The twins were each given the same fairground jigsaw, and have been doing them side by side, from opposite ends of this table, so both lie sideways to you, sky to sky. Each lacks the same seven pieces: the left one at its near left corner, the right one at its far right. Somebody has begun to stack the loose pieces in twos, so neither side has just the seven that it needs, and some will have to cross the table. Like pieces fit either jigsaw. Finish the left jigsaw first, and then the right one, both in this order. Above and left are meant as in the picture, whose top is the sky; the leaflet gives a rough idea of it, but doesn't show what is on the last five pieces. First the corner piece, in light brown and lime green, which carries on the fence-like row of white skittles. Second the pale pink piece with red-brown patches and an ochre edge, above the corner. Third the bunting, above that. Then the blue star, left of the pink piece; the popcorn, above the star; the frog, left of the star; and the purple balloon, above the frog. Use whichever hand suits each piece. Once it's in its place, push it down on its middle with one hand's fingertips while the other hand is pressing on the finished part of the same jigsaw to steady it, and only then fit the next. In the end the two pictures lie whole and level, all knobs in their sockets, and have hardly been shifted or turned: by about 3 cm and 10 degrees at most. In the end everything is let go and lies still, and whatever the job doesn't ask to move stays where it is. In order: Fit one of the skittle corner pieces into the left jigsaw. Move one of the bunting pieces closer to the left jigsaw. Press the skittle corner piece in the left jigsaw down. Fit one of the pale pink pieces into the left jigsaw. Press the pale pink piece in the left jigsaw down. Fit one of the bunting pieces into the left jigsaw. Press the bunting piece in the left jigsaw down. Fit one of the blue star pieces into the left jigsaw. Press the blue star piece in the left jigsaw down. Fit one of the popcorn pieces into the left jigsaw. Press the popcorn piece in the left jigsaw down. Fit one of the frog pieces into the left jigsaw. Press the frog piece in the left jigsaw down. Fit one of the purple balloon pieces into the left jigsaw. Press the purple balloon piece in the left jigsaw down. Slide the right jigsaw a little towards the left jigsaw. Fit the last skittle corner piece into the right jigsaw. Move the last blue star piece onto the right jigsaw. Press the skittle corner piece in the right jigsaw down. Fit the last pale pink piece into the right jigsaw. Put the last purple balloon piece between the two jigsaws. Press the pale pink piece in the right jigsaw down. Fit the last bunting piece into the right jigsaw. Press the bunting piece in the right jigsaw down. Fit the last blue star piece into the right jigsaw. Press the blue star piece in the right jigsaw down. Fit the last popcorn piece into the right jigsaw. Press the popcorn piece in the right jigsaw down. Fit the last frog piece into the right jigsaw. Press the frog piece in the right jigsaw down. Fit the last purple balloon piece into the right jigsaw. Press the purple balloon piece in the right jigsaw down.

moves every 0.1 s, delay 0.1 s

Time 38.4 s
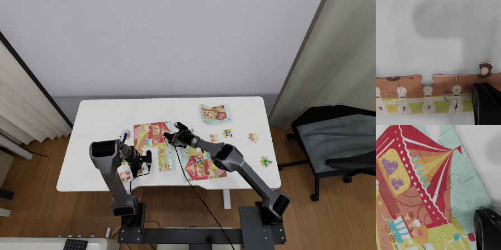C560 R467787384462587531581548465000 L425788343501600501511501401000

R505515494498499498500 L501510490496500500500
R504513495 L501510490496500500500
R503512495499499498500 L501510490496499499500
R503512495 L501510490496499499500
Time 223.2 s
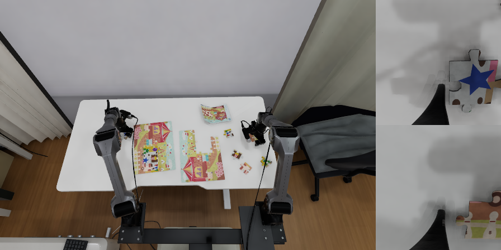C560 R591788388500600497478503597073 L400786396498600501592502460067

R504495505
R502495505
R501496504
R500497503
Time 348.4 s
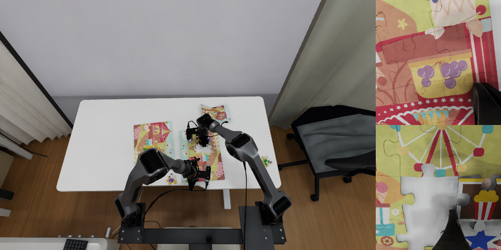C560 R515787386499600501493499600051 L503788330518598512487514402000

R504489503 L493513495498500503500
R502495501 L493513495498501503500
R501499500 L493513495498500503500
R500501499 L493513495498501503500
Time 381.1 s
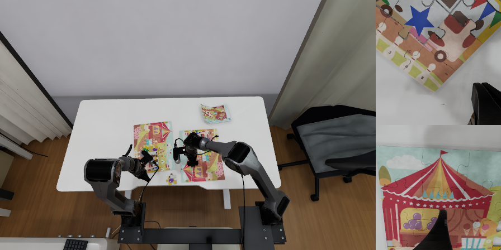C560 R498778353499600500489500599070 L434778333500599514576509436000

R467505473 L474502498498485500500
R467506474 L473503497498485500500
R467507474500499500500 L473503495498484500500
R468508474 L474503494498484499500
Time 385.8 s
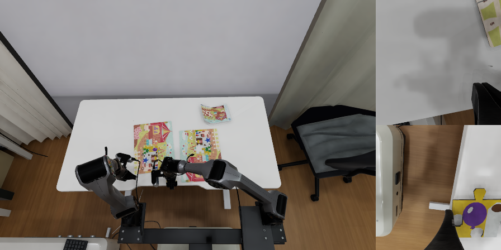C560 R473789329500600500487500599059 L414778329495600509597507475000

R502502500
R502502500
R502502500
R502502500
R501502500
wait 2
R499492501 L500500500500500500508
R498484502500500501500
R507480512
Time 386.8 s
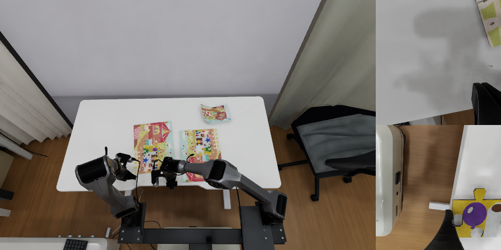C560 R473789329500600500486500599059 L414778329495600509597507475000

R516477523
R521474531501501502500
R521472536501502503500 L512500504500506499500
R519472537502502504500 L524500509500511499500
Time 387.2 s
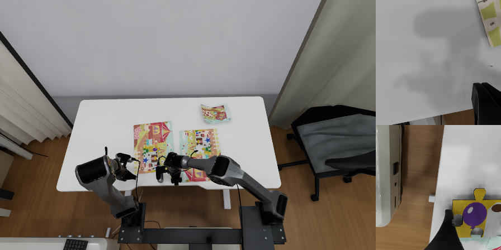C560 R481788335504600498487502599059 L414778329495600509596507474000

R517473536502502505500 L532500511500515499500
R518475536502502505500 L535500510500515499500
R518476537502501505500 L536499508500516499500
R517477538503501505500 L536499506499516500500
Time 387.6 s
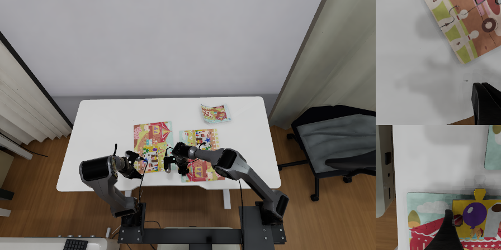C560 R491784347505600497490503599059 L425778332498600510590506457000

R517478538503502505500 L536499503499516500500
R517479538503502505500 L536500500499516500500
R517479538503502505500 L535500498499515500500
R518480538503502505500 L535500496499516500500
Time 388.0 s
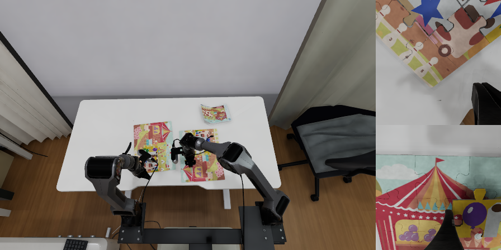C560 R500783358504600497492503600059 L437778332500600509581505441000

R519481538503502505500 L536500494499516500500
R518481538503502505500 L535499493499516499500
R518485538503502505500 L538499493499516499500
R517487539503502505500 L540500494499516500500
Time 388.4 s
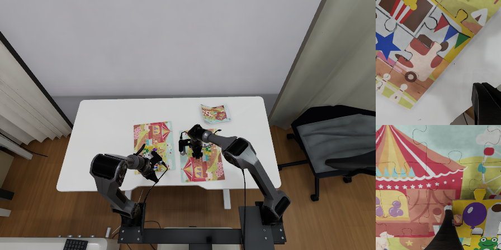C560 R509783369504600498495502600059 L448778331502600507568504426000

R517491538503502505500 L541500494500515500500
R506495523503501504500 L542500496499512500500
R495497508502499504500 L543500498499512500500
R485498498502498504500 L545500500499511500500
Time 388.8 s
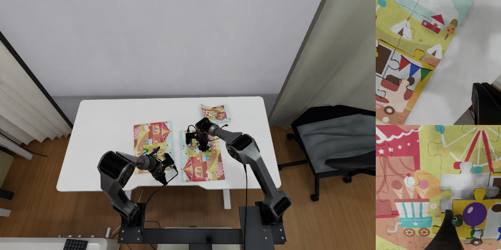C560 R516785376504600498497503600059 L462778329503600506555503416000

R483495497503497504500 L531500500499508500500
R486492499503498504500 L531500499499506500500
R488489502503499504500 L535500499499505500500
R490488504502500504500 L543500499499506500500
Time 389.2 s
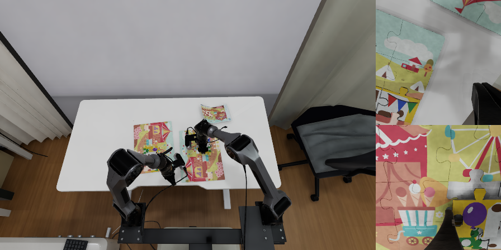C560 R515787375503600498494502600059 L473779330503600505546503411000

R490487504502500504500 L531500499499503500500
R490487504502500504500 L531500498499502500500
R491488504502500504500 L535501498499501500500
R492489504502500503500 L543501498499502500500
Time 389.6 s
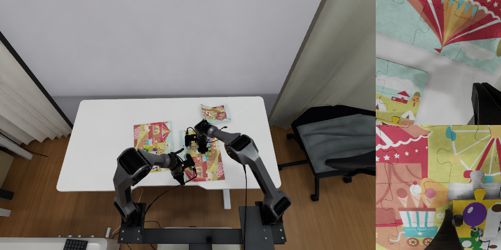C560 R514787374503600498494503600059 L483779330503600505542503409000

R493491503502500502500 L532500498
R496494502 L531500498
R499498500 L535501498498500500500
L543501498
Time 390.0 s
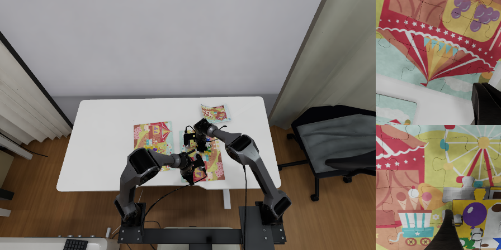C560 R512784375500600499494501600059 L494780331503600505539503408000

L532500497
L532501497
L535502497498498501500
L543502498
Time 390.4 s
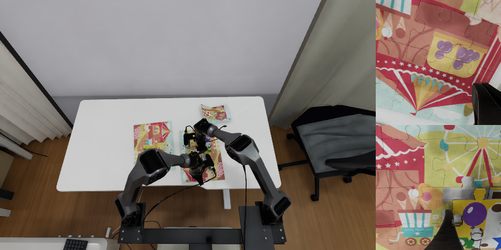C560 R512784375500600500494500600059 L507781331502600504539503408000

L531501497
L531502496
L533503497499497500500
L536504497499497500500
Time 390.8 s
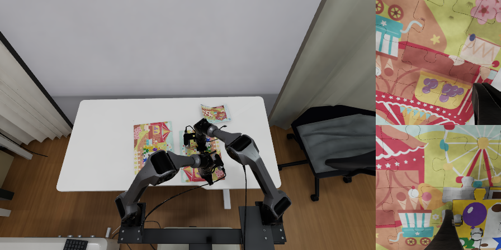C560 R512784375500600500494500600059 L518783331501600503539503408000

L532502497499497500500
L519506496
L509510496
L504509496
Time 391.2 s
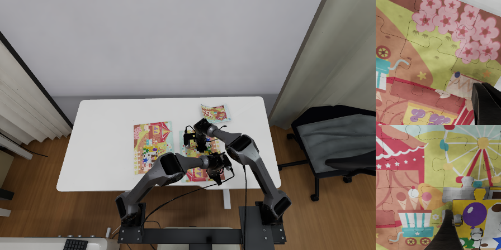C560 R512784375500600500494500600059 L525786331500600503541503409000

L503506497
L505503498
L506502499
L506502499
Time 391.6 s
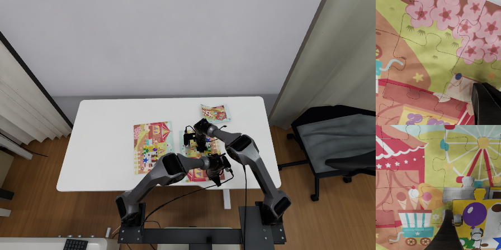C560 R512784375500600500494501600059 L525788331498600502541503409000

L506504499
L506506499
L505509498
L505512498
L505514498
L505517498
L504517498
L504516498
L504516498
L504516498
L504516497
L504516497
L504516498
L504516498
L504516497
L504516497
L504516497
L504516498
L504516497
L504516497
R499503499 L504516498
R498505498 L504516497
R498508497 L504516497
R497510495 L504516497
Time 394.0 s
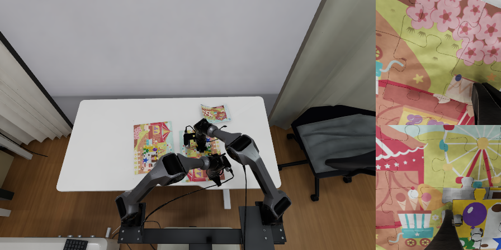C560 R512784376500600500494500600059 L525788331499600502542503409000

R497512494 L504516498
R497512493 L504516498
R498510494 L504516497
R499508495 L504516497
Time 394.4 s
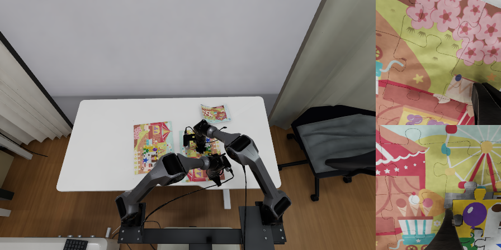C560 R511786375500600500495500600059 L525788331499600502542503409000

R499506496 L504516498
R499506496 L504516498
R499506496 L504516497
R499506496 L504516497
R499505497 L504516497
R500503498 L504516497
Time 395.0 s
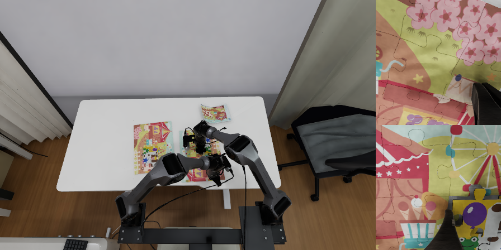C560 R511788374500600500494500600059 L525788331499600502542503409000

L504516497
L504516498
L504516498
L504516497
L504516497
L504516498
L504516498
L504516497
L504516497
L504516497
L504516497
R500499501500500500514 L504516497499500498490
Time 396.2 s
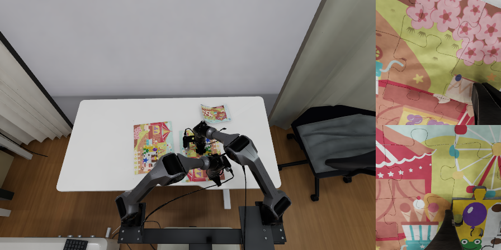C560 R511788374500600499494501600059 L525788331499600502542503409000

R500500501500500500507 L504516498
R500500501 L504516498
L504516498
L504516497
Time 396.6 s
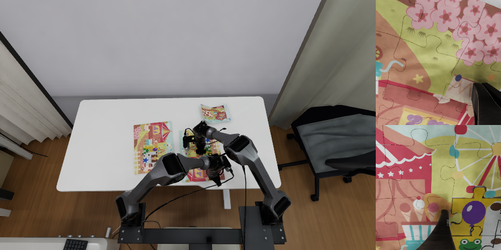C560 R511788374500600499494501600067 L525788331499600502542503409000

L503516497
L504516497
R500494500 L504516498
R500487500 L504516498
R498488500 L504516497
R496488499 L503516497
R496491500501500501460 L503516497
R496494500501500501460 L503516497
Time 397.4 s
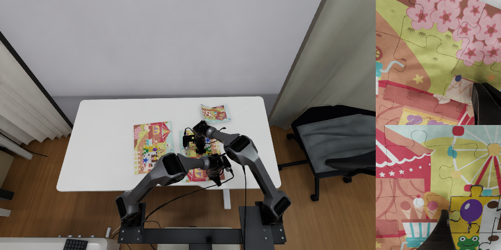C560 R511787374500600500494500600059 L525788331499600502542503409000

R497496500501500501460 L504516497
R497498501501500501467 L504516497
R497502501500500501479 L503516498
R497506501 L503516497
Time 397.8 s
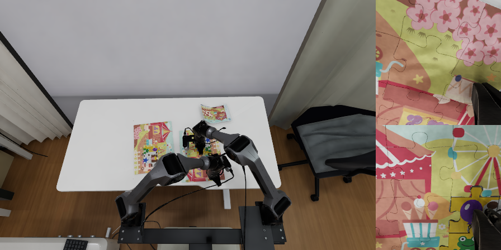C560 R511786374500600500494500600000 L525788331499600502542503409000

R498508500 L504516497
R499508498 L504516497
R501507496500500500500 L503516497
R504507494499500499500 L503516497
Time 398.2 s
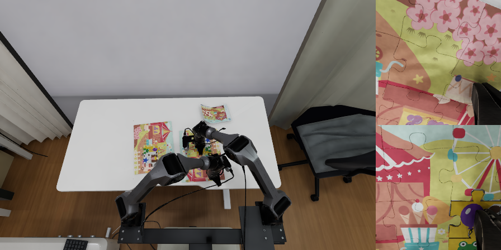C560 R511788374500600500494500600000 L525788331499600502542503409000

R506513491498500498500 L504516498
R508518489496500497500 L503516497
R509521487496500496500 L503516497
R510524486495500496500 L503516497
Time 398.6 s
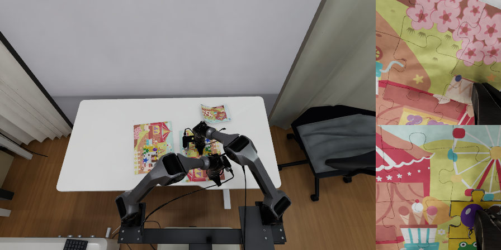C560 R510788374500600500494500600000 L525788331499600502542503409000

R510525486495500495500 L504516497
R510524486495500496500 L503516497
R510524486495500496500 L503516497
R509524486495500496500 L503516497
R510524486495500496500 L503516497
R509521487495500496500 L503516497
R508519488496500496500 L503516497
R507516489496500497500 L503516497
R506514490497500497500 L503516497
R506513491497500497500 L504516497
R506513491497500497500 L503516497
R506514490497500497500 L503516498
R506514490497500497500 L503516497
R506514490497500497500 L503516497
R506514490497500497500 L503516497
R506513490497500497500 L503516498
R506514490497500497500 L503516497
R506514490497500497500 L504516497
R506514490497500497500 L503516497
R506514490497500497500 L503516497
R506514490497499497500 L503516498
R506514490497500497500 L503516497
R506514490497500497500 L504516497
R503504494498500499500 L504505498
R500495497500500500500 L505494499
R500488497 L504488498
R501482496 L504482498
R511481501500502500500 L489480497
R523483504500505500500 L476478496
R532487507499507499500 L464481495
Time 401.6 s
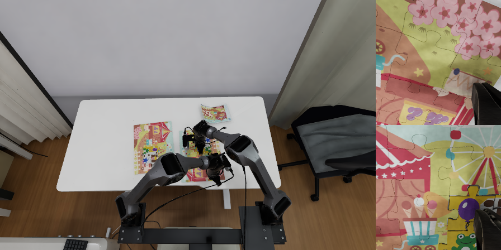C560 R511784374499600501495499600000 L523785330498600502542502409000

R527492507499506499500 L474488497
R527492507500507500500 L474489500501499497500
R529491506500507500500 L470488501501498497500
R533490507500508500500 L463487500501498497500
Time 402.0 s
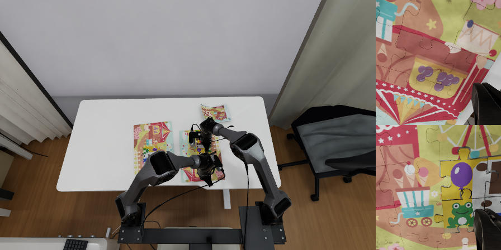C560 R520782376501600499502501600000 L512781329498600501543502410000

R524491507501506501500 L473489501
R525492506501507501500 L473490503501498498500
R528492505501507501500 L469490504501497498500
R532491504501509501500 L462489505501496498500
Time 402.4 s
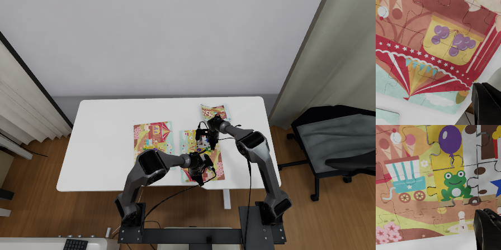C560 R530780377501600499510501599000 L500778328498600501546501411000

R524492504501507501500 L472491504501497498500
R525492503501507501500 L472492505501495498500
R528492502500507501500 L469492506501494498500
R532491501500509500500 L462491507501492498500
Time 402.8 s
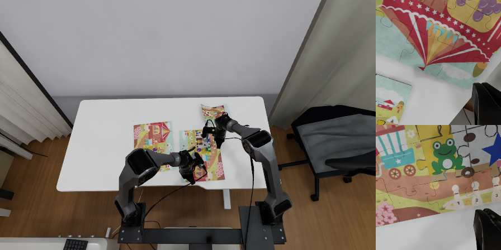C560 R538779378501600499517501598000 L490776329498600500551501414000

R525493502500507500500 L472493506501494498500
R525493501501507501500 L472493507502493498540
R528493500501508501500 L468493508502492498540
R533492499501509501500 L461493510501489498540
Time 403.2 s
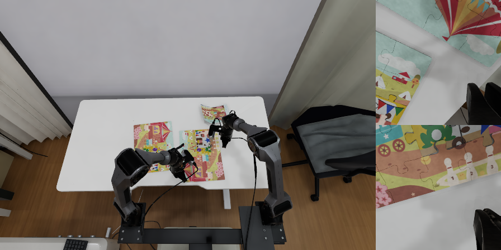C560 R548777378501600498526501597000 L478774331498600500560501420031

R525494500501507500500 L471494508501492498539
R526494499500507500540 L472494509501491499525
R529494497500509500540 L469494510502488498510
R533493496501510501540 L464494511502486499500
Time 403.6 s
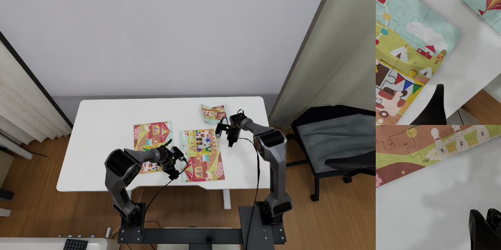C560 R557775378502600498534502594029 L467773335498600500569501427069

R539493495501511501540 L460495512501484499500
R540493495501512501526 L460495514501483499500
R536494495501511501512 L464495513501485499500
R536495493501511500500 L465495513501485499500
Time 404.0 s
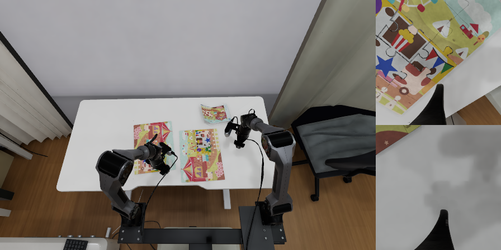C560 R569774376501600498546501589069 L454772340498600501581502442069

R536495492501511500500 L464496514501484499500
R535495492500511500500 L465496514500485499500
R535495492500511500500 L465495517500485499500
R534496492501511501500 L465495520501485498500
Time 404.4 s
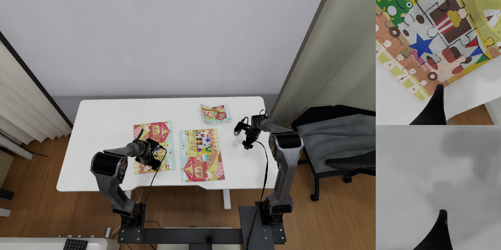C560 R579773374501600497556501583070 L443771344498600500589502455069

R533496491501511501500 L466497520501486499500
R524497493501508501500 L475498514500490499500
R519497494501506500500 L480499512500492499500
R516497494501505500500 L483499511500494499500
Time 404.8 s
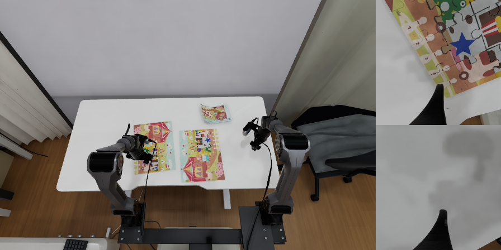C560 R589772372501600497565502576070 L432770350498600501595502469069

R516497494501506500500 L484499511500495499500
R515498495500505500500 L486499510500495499500
R512498496500504500500 L489499508500496499500
R510498496501504500500 L492499506500497499500
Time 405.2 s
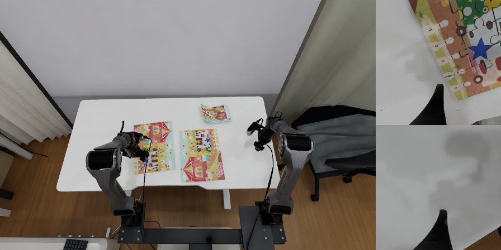C560 R594772370501600497569501572070 L427770353498600501597502475069

R508498496500503500500 L493499506500497499500
R508498496500503500500 L494499506
R508498496501503500500 L494499506500497499500
R508498496501503500500 L494499505
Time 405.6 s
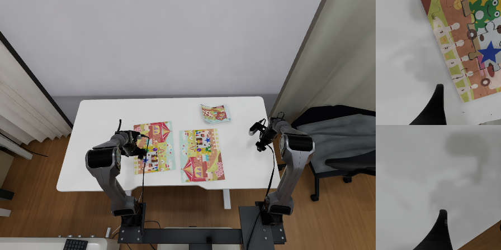C560 R596772370501600497571501570070 L424770355498600501597502477069

R506498497 L496499504
R503497498 L498499502
R502497499
R501498499
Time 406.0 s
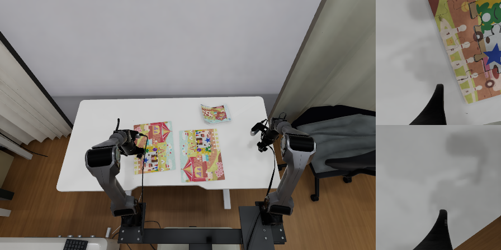C560 R597772369501600497572501569070 L423770356498600500598502478069

R501498499
R501498499
R501498499
hold
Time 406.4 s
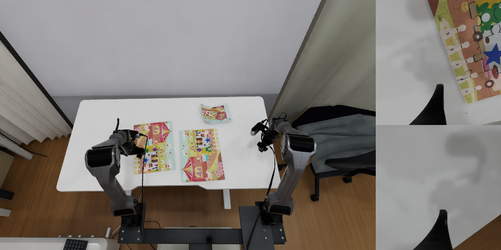C560 R598772369501600498572501569070 L423770356498600500598502478069

hold
hold
hold
hold
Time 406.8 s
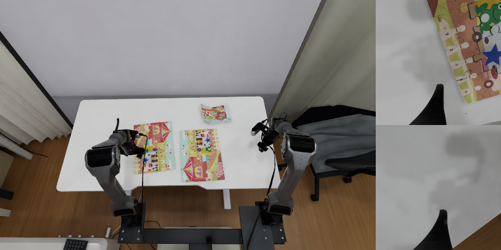C560 R598772369501600498572501569070 L423770356499600500598501478069

hold
hold
hold
hold
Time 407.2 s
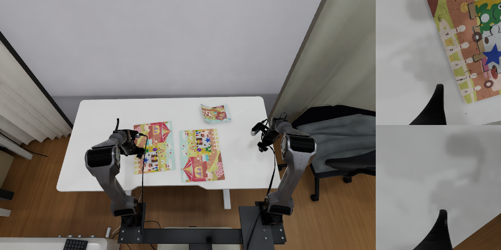C560 R598772369501600498572501569070 L423770356499600500598501478069

hold
hold
hold
hold
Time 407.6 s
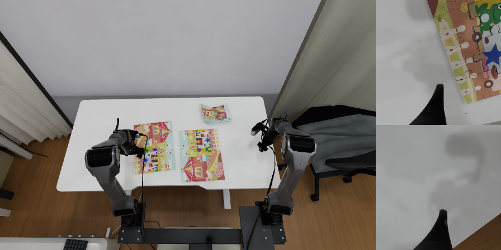C560 R598772369501600498572501569070 L423770356499600500598501478069

hold
hold
hold
hold
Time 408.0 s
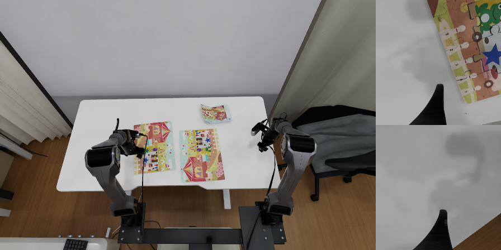C560 R598772369501600498572501569070 L423770356499600500598501478069

done
